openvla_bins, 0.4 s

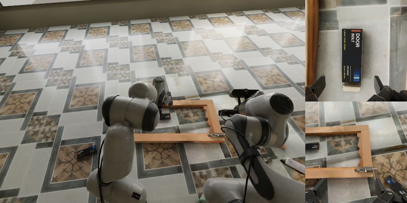R 401 69 822, 3 17 98, 100 3 -4, 89. L 47 83 1239, 3 63 78, 9 77 -63, 89. Camera 1091, -2 -63 -77

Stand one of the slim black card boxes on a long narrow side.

128 128 128 128 128 128 255 125 143 145 128 129 130 255
